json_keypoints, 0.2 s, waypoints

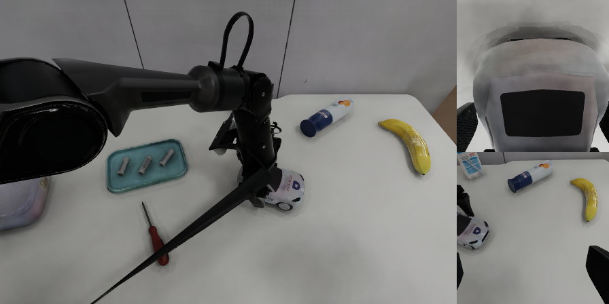R 115 -303 264, 84 7 -54, 5 -100 -5, 100. L 301 -99 32, -8 -23 -97, 94 -34 0, 100. Camera 3 -15 465, 66 -2 -75, -2 -100 1
{"right": {"points": [14.2, -311.5, 329.5, 111.3, -243.1, 267.3, 117.8, -362.5, 261.3]}, "left": {"points": [310.9, -71.3, 148.5, 357.7, -119.1, 32.2, 245.2, -78.1, 31.8]}}

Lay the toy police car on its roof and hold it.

{"left": {"points": [310.8, -70.1, 148.7, 358.5, -118.6, 33.1, 246.1, -77.2, 31.5]}}
